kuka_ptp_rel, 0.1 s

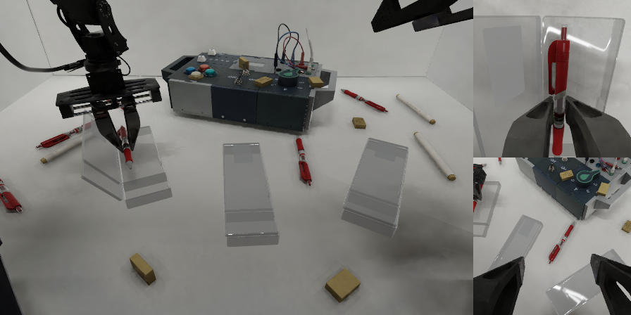R joints 30 -53 63 3 33 2, 212 -163 255, 60 41 -69, 49 -87 -9, 68. L joints -15 18 35 0 36 -39, 315 207 41, 0 -1 -100, 39 -92 1, 9. Camera -104 13 312, 81 0 -59, -1 -100 0

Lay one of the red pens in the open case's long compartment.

L: PTP_REL {A1 -0.01, A2 0.35, A3 0.13, A4 -0.06, A5 -0.64, A6 -0.06}
L: GRIP(0.0)
